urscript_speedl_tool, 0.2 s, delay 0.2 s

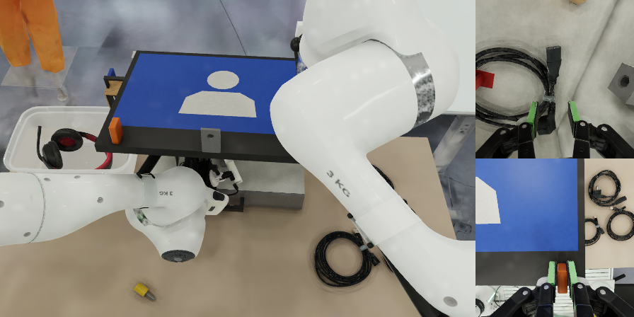R 118 545 432, 1 98 21, 100 1 -6, 14. L -97 873 684, 8 11 99, 34 93 -13, 39. Camera 1009, 0 82 58, 100 0 0

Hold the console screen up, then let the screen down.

speedl(in_tool([0.000, 0.000, 0.000, 0.00, 0.00, 0.00]), a=5) # right
rq_move(255) # right
speedl(in_tool([-0.019, -0.044, -0.141, -0.22, -0.17, -0.24]), a=5) # left
rq_move(138) # left
